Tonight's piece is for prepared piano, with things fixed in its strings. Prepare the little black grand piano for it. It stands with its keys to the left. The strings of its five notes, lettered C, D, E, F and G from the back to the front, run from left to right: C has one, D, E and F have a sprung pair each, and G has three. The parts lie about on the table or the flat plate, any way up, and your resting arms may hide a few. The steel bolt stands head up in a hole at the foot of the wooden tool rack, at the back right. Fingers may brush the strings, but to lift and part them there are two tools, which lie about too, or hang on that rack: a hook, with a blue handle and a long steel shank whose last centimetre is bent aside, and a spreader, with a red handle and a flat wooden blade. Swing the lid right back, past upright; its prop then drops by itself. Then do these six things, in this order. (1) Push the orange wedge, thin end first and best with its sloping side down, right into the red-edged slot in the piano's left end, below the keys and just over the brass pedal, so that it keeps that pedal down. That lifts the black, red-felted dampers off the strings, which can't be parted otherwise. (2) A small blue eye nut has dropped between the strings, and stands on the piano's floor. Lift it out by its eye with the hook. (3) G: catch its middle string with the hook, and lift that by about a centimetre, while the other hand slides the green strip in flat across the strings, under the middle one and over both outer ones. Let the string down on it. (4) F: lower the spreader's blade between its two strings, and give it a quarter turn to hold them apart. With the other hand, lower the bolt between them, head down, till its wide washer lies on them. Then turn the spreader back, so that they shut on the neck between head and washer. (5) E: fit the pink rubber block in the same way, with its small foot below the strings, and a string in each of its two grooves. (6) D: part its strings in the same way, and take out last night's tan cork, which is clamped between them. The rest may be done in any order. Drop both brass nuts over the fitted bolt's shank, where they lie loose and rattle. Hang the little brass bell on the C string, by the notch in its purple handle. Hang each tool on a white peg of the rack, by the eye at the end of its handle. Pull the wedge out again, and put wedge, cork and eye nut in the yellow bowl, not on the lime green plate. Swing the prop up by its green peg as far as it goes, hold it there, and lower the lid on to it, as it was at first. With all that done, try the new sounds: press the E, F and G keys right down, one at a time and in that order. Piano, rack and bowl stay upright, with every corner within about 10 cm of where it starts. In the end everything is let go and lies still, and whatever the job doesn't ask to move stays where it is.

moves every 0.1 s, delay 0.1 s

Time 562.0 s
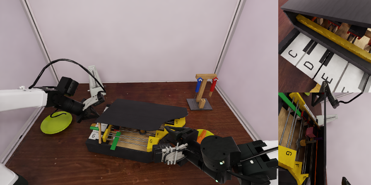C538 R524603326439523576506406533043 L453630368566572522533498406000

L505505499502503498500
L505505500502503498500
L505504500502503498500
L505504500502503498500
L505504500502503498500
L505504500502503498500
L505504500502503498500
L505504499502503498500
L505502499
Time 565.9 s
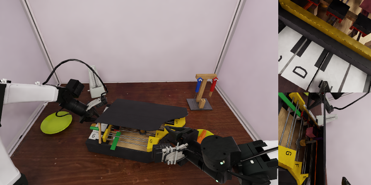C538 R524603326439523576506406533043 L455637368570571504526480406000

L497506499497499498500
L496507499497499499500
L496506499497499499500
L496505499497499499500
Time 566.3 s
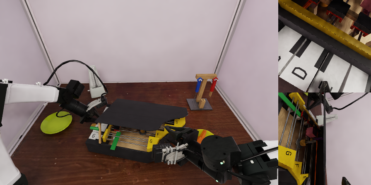C538 R524603326439523576506406533043 L455638368571571504526480406000

L496504499
L496504499
L495504499
L495505499497499500500
L495504499497499500500
L495504499
L495504499497499500500
L495505499497499500500
L495504499497499500500
L495504499497499500500
L495504499497499500500
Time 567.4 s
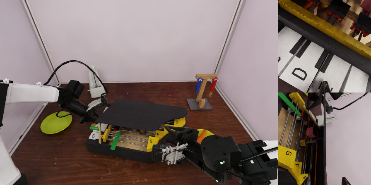C538 R524603326439523576506406533043 L456638368572570504525479405000

L495505499497499500500
L495505499497499500500
L495504499497499500500
L495504499497498501500
L497506498497499501500
L499507497497499501500
L499507497497499501500
L498507498497499501500
L497507498497498501500
L497507498497498501500
L497507498496498501500
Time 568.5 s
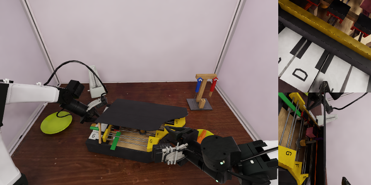C538 R524603326439523576506406533043 L456638368572569504525480405000

L497507497496498501500
L496507497496498501500
L496507497496498501500
L496508497496498502500
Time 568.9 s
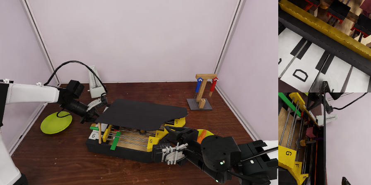C538 R524603326439523576506406533043 L456638369572569504525480405000

L496507497496498502500
L496508497496498502500
L496508497496498502500
L496508497496498502500
L496507497496498502500
L496507497496498502500
L496507497496498502500
L496507497496498502500
L495502497496498502500
L494496498496498502500
L494486497496498502500
L494475497496499502500
L493472487497499501500
L492470478
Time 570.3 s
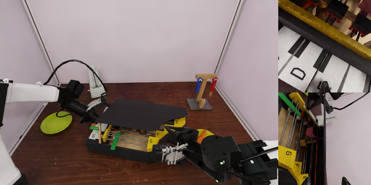C538 R524603326439523576506406533043 L456636367571570502525477406000

L490478470
L490485468
L493491476
L496499487
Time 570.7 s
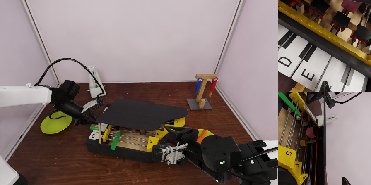C538 R524603326439523576506406533043 L453634358571570501526476406000

L498502496
L500502501503499499500
L501498505504499499500
L502498506504500499500
